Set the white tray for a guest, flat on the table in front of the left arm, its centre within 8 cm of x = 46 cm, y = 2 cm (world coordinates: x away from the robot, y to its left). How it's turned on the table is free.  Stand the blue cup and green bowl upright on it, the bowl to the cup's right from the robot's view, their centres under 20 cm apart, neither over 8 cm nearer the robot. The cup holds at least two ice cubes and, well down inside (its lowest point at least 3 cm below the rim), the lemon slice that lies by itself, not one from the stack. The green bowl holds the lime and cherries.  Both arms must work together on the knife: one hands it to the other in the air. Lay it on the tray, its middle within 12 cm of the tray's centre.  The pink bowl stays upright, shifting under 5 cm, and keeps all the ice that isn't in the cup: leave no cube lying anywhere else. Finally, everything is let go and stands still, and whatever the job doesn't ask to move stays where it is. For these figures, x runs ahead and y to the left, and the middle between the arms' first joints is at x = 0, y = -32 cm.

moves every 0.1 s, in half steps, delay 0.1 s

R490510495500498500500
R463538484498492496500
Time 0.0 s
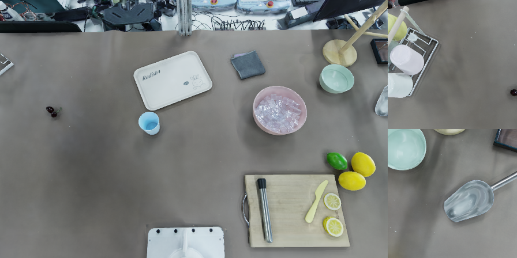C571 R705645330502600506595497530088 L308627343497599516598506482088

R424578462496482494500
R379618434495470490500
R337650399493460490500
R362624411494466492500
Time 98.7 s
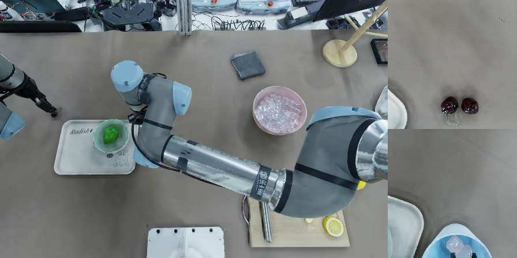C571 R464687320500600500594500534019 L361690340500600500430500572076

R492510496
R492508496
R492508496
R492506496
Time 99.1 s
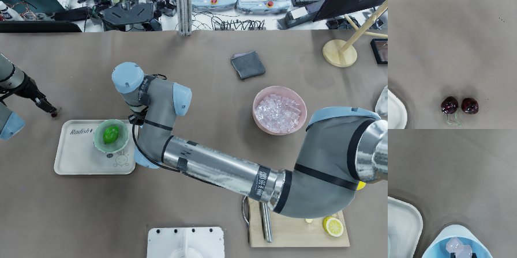C571 R464689320500600500594500534019 L361690340500600500430500572076

R492506496
R492506496
R492506496
R492506496
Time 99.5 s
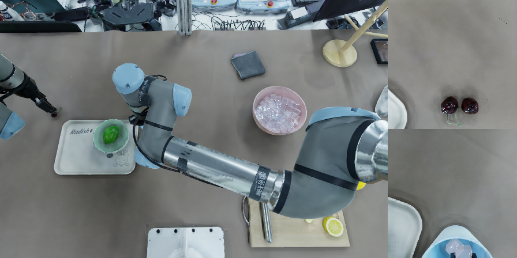C571 R464690320500600500594500534019 L361690340500600500430500572076

R492506496
R492506496
R492506496
R492506496
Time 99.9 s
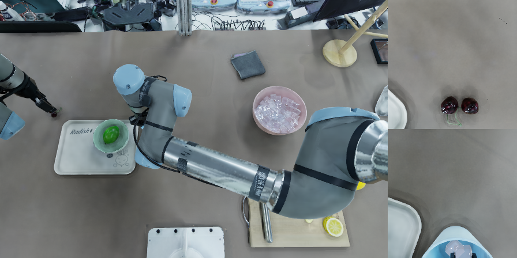C571 R464691320500600500594500534019 L361690340500600500430500572076

R492504496
R492502496
R492500496
R492500496
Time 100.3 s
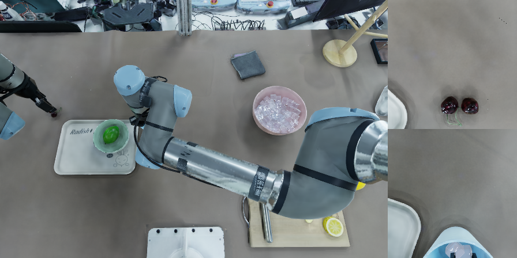C571 R464692320500600500594500534019 L361690340500600500430500572076

R492498496
R494498496
R496498498
hold
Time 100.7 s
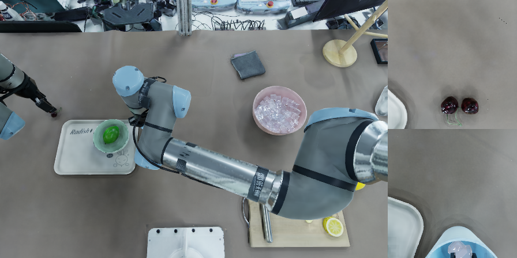C571 R463692320500600500594500535019 L361690340500600500430500572076

hold
hold
hold
R502500500500502500514
R502498500500502500507
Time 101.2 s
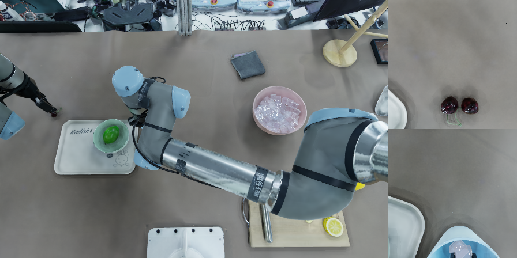C571 R462692319500600500594500535019 L361690340500600500430500572076

R502468500500502500507
R504436500500500500507
R537408488500494498509
R573390476500488498500
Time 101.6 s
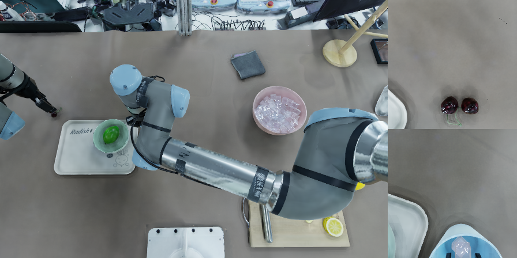C571 R462688319499600500594500534027 L361690340500600500430500572076

R608386462500482498509
R633386449500478500509
R610416458500482500511
R619418454500482500510
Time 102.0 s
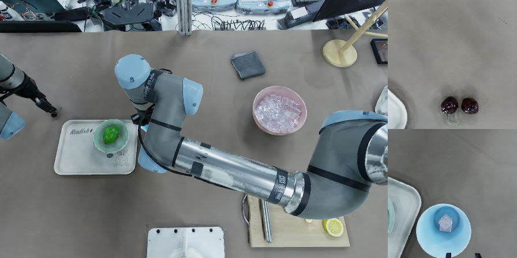C571 R472675315500600500592500540031 L361690340500600500430500572076

R625418450500480500506
R639410445500478500509
R612428458500482500507
R621424454500482500505
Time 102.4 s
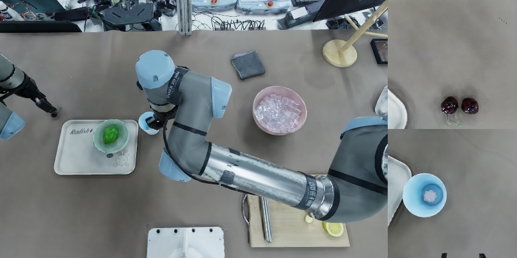C571 R486664309500600500588500548039 L361690340500600500430500572076

R625420452500480500510
R639412447500478498507
R649404442500476498509
R619424454500482498509
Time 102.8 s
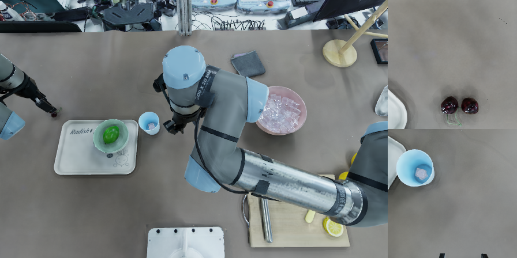C571 R501654303500600500584500555045 L361690340500600500430500572076

R621422452500480500506
R625420450500480500509
R637412445500478500507
R649404440500476500510
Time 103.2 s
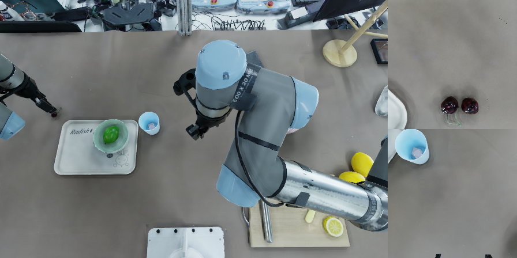C571 R516644297500600500579500562053 L361690340500600500430500572076

R617424452500482500510
R621422452500480500507
R625420450498480500510
R637410445498478500506
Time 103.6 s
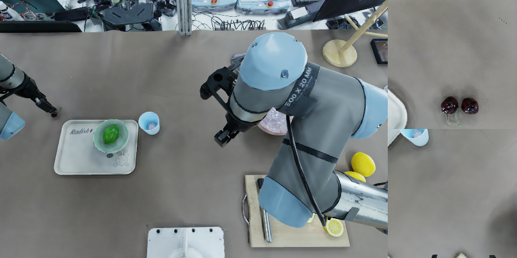C571 R531634291500600500573500568062 L361690340500600500430500572076

R635412445500478500508
R627416449500478500508
R594440463500484500500
R561460475500490500500
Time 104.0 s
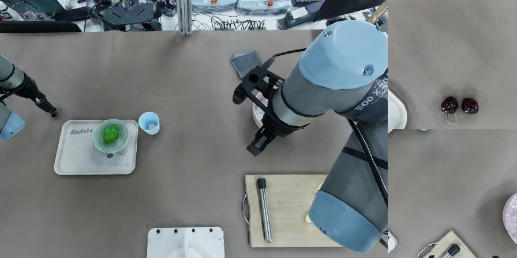C571 R547623284500600500566500575068 L361690340500600500430500572076

R535478486
R518490493
R510496497
R506500500
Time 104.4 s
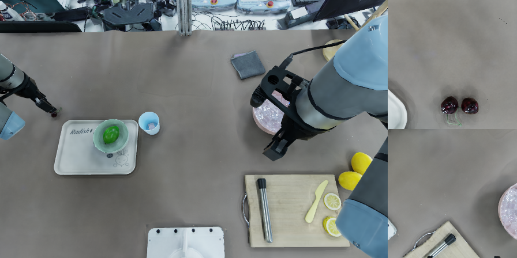C571 R552620282499600500564500577071 L361690340500600500430500572076

hold
hold
hold
hold
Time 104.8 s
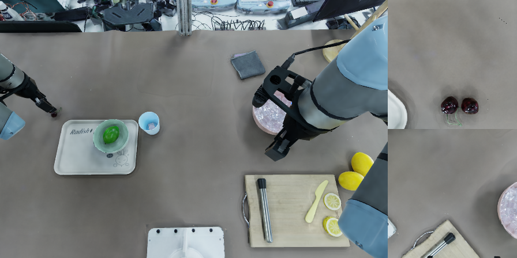C571 R553620282500600500564500577071 L361690340500600500430500572076

R500504500
R502516500
R508534500500496498500
R516558501
R524582499500492498500
R536606496500490498500
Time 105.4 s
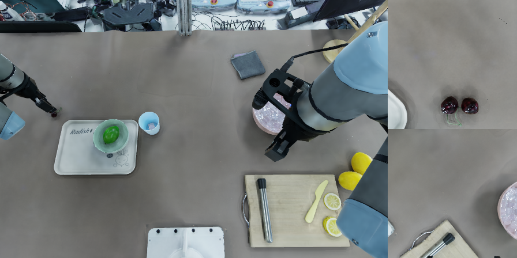C571 R554623282500600500563500578071 L361690340500600500430500572076

R549626491500488498500
R563644485500486498500
R579656476500484498500
R596666467500482500500
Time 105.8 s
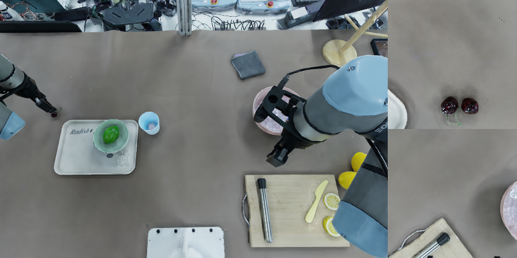C571 R559637282500600500559500580071 L361690340500600500430500572076

R614670456500482500500
R631668445500480500500
R648662434500480500500
R664650424500480500500
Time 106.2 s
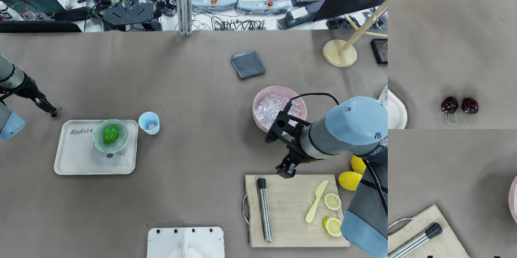C571 R572657277500600500553500585071 L361690340500600500430500572076

R677634415500480500500
R687616410500480500500
R693596408498482500500
R693574408498482500500
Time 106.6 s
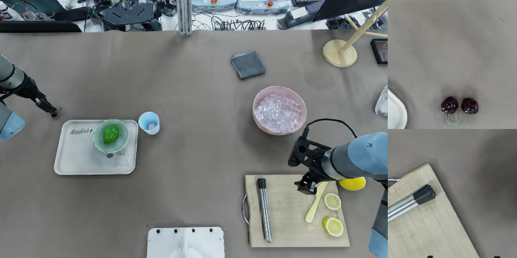C571 R593674268500600500546500589071 L361690340500600500430500572076

R689554410500484500500
R681534413500484500500
R668518421500486500500
R650506430500486500500
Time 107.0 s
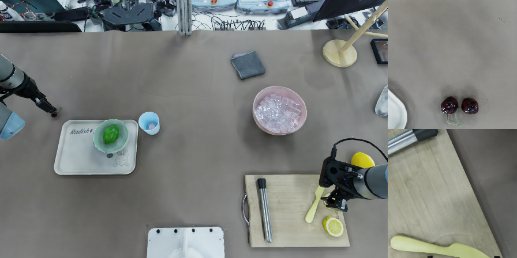C571 R615682257500600500540500592071 L361690340500600500430500572076

R629496441500488500500
R605492453500490500500
R576492466500494500500
R549494479
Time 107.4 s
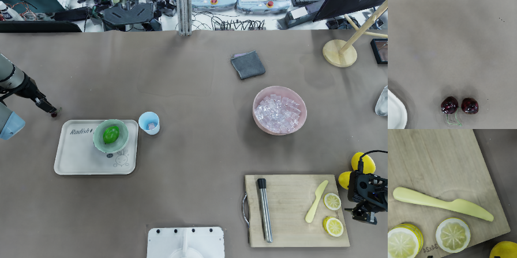C571 R631682250500600500535500594071 L361690340500600500430500572076

R529498487
R514500493
R506500496
R504500498
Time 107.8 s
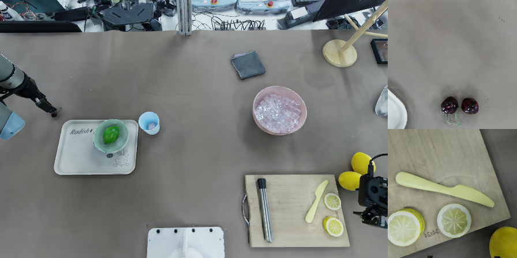C571 R636681248500600500534500594071 L361690340500600500430500572076

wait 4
R492510502
R484520501
R478528503
R478526503
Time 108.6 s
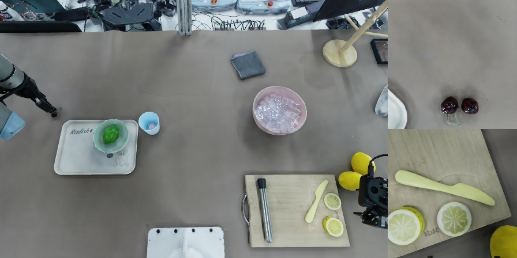C571 R636682247500600500534500594071 L361690340500600500430500572076

R476528503
R474530505
R470534504
R474528505
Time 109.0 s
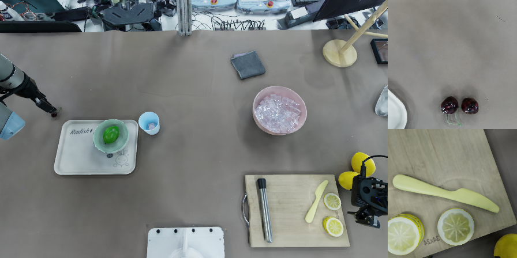C571 R633686248500600500534500594071 L361690340500600500430500572076

R474528503
R474528503
R476528503
R476526503
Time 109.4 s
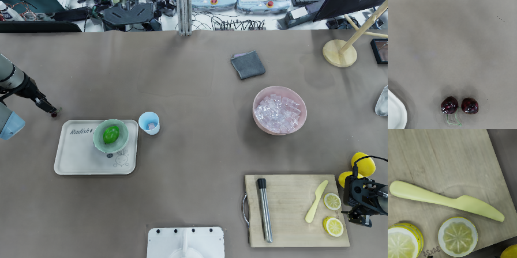C571 R630689248500600500534500594071 L361690340500600500430500572076

R478524503
R480522503
R482520503
R484520503
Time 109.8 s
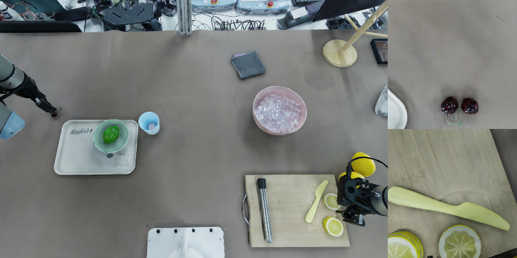C571 R628692248500600500534500594071 L361690340500600500430500572076

R486518503
R486518501
R486516501
R488514501
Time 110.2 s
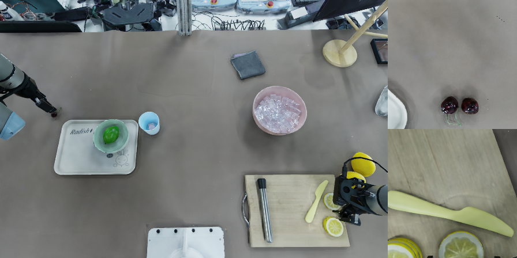C571 R627694248500600500534500594071 L361690340500600500430500572076

R488512501
R490512501
R492512502
R494512502
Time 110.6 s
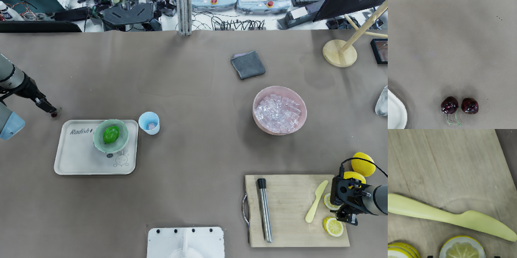C571 R626696248500600500534500594071 L361690340500600500430500572076

R494510502
R494510502
R494508502
R494508502
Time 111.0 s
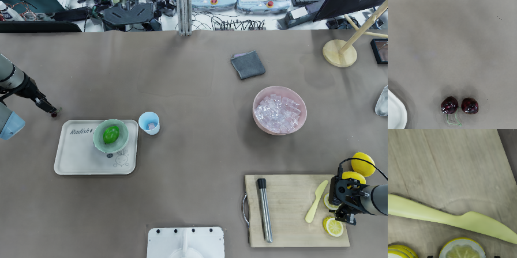C571 R626697249500600500534500594071 L361690340500600500430500572076

R494508502
R494508502
R494508502
R494508502
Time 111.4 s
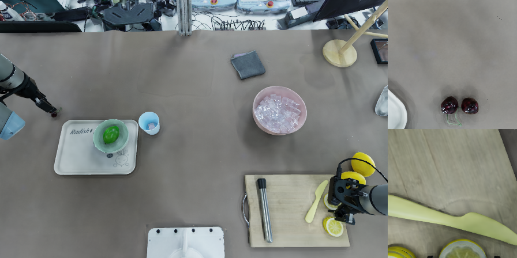C571 R626698249500600500534500594071 L361690340500600500430500572076

R496508500
R496508500
R496506500
R494504502
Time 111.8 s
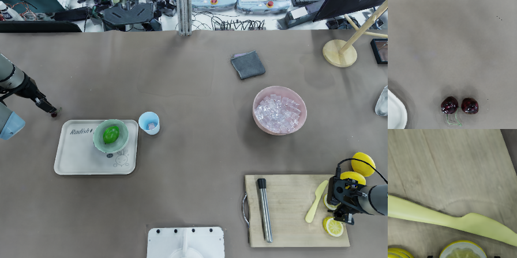C571 R626699249500600500534500594071 L361690340500600500430500572076

R494502502
R494500502
R496500502
hold
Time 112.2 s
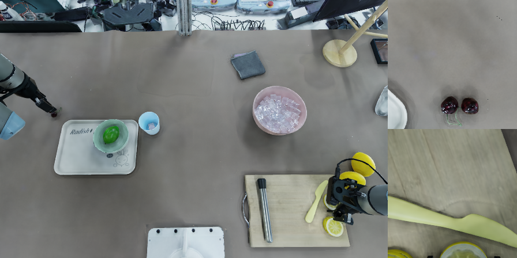C571 R625700249500600500534500594071 L361690340500600500430500572076

hold
hold
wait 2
R500500500500500500460
R500500500500500500460
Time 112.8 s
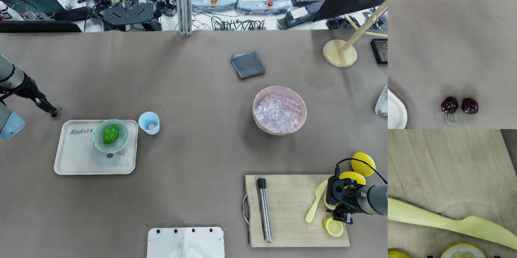C571 R625700249500600500534500594071 L361690340500600500430500572076

R498500500500500500460
hold
R498500500500500500460
R500500500500500500460
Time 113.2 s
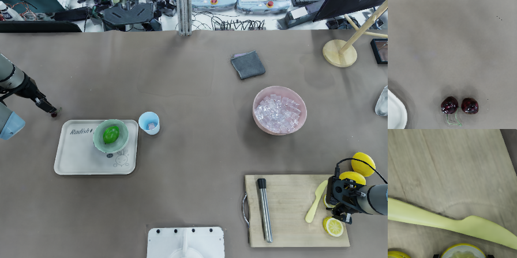C571 R625700249500600500534500594058 L361690340500600500430500572076

R500500500500500500460
R494476502500500500460
R488454505
R455430518506504508490
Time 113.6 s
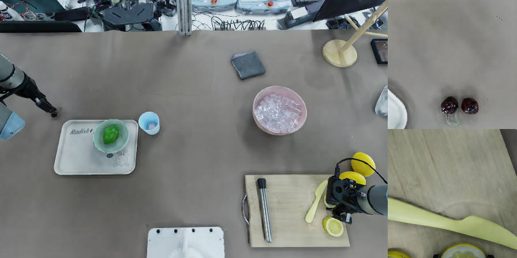C571 R625699249500600500534500594058 L361690340500600500430500572076

R428414532511510515490
R398406545517514521490
R377400556521516523490
R365398561523518525490
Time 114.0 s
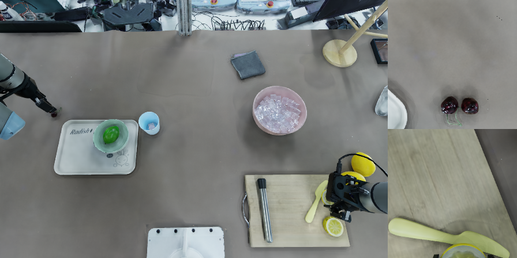C571 R617690252495600504537498593058 L361690340500600500430500572076

R356398565525518527490
R387420550519514521490
R387420550519514523490
R383418552519516523490
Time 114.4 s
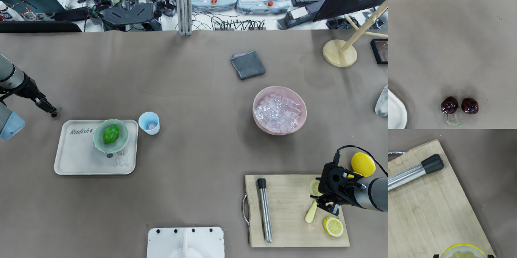C571 R601679259485598514544494590058 L361690340500600500430500572076

R371410555521516525490
R361404561521518527490
R356400565523518527490
R389422548517514521490
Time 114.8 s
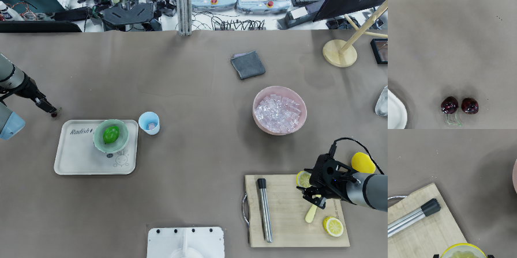C571 R587669266477595523550491586058 L361690340500600500430500572076

R387420550517514521490
R385418550519514523490
R373410555521516525490
R363402561523518527490
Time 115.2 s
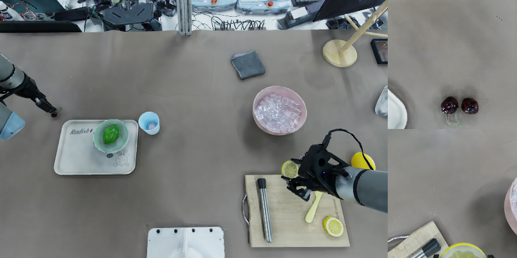C571 R572659272470590532556490582058 L361690340500600500430500572076

R357398563523518527490
R389422548517514521490
R400430543515512519490
R410436537513512519490
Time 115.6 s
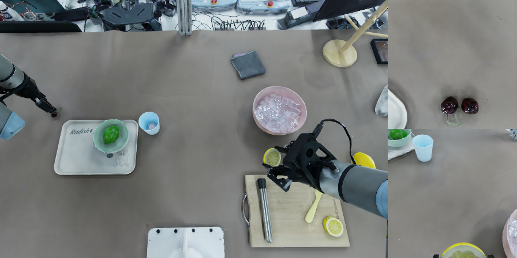C571 R557648279464583542563489577058 L361690340500600500430500572076

R435452527511508515490
R455466518507506510490
R474480509504504506490
R486488503
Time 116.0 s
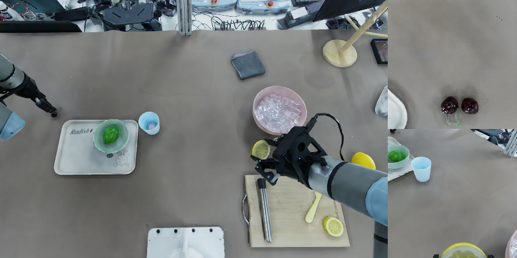C571 R548642283460579547566489574058 L361690340500600500430500572076

R492494502
R496496500
hold
hold
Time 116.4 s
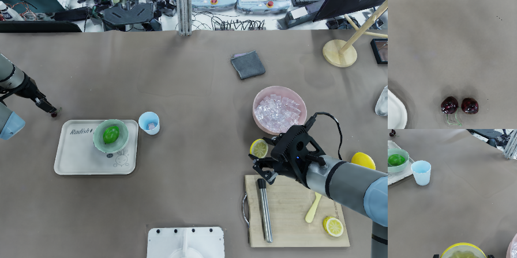C571 R547641284460578548567490573058 L361690340500600500430500572076

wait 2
R496506504
R483518513504500502490
R460536528506502504490
R433558547512506509490
R405578563515508513490
